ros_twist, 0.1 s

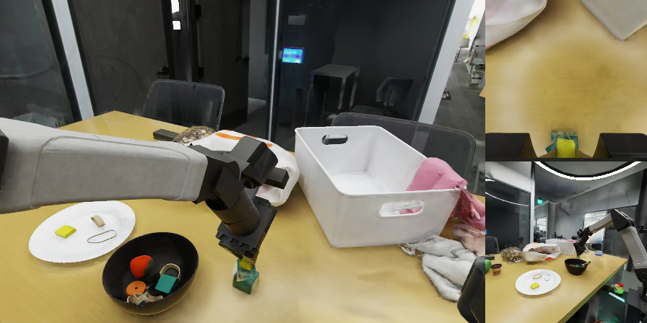R 458 -168 72, 52 -12 -84, -18 -98 3, 19. Camera 90 -300 483, 83 32 -46, 37 -93 1

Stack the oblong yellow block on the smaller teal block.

twist: {linear: {x: 0.001, y: 0.004, z: 0.000}, angular: {x: -0.03, y: -0.02, z: 0.01}}
gripper: {position: 0.050}
